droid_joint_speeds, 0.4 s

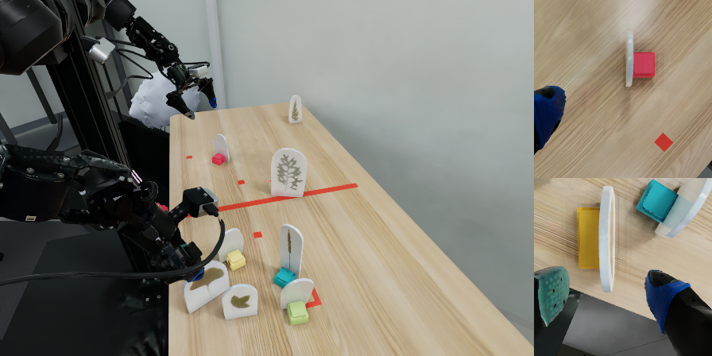R joints -58 68 9 116 49 -5 -32, 153 -265 118, 35 8 -93, 39 -92 7, 46. L joints -19 -91 66 94 -53 -27 -5, 229 271 162, 44 -47 -77, -73 -68 0, 93. Camera 196 -592 526, 21 78 -59, 96 -27 0

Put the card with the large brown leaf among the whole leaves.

[-0.51, -0.51, 1.14, 0.19, 0.04, 0.69, -0.41, 0.00, 0.00, 0.00, 0.00, 0.00, 0.00, 0.00, 0.00, 0.00]
